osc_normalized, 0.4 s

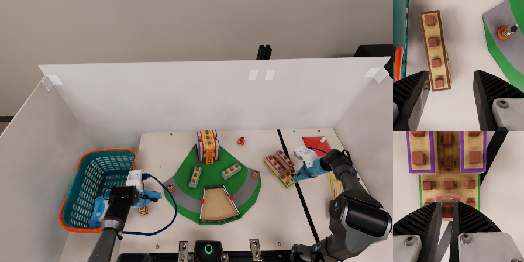R 328 -373 70, 26 13 -96, 46 -89 0, 13. L 218 284 104, 31 0 -95, 9 -100 3, 49. Camera -80 70 905, 63 0 -78, -2 -100 -1

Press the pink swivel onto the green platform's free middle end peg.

[-0.004, 0.000, 0.000, 0.000, 0.000, 0.000, 1.00, -0.020, 0.060, -0.032, 0.001, 0.046, 0.131, -0.08]
